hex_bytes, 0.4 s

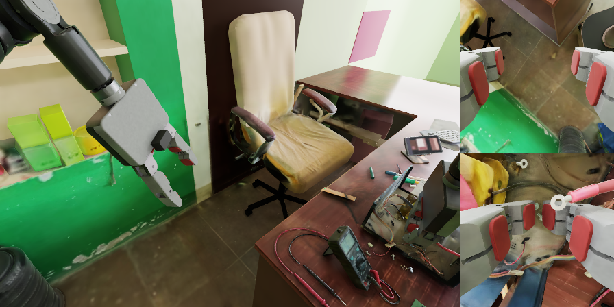R 536 574 389, 20 97 16, -51 25 -83, 17. L -123 392 428, 33 93 18, -24 27 -93, 106. Base. Camera 607, 0 58 82, 100 0 0

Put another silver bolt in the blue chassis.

8067DC7BA8107F6804C1D800800800800800800001800800800
